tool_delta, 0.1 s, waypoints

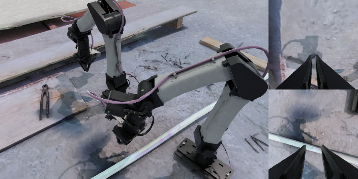R -36 614 468, -29 94 17, 65 6 76, 40. L -261 652 952, -7 100 7, 83 10 -55, 9. Camera 713, 0 64 77, 100 0 0

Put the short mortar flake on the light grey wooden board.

R500500500499500500501 L442500499500498474495
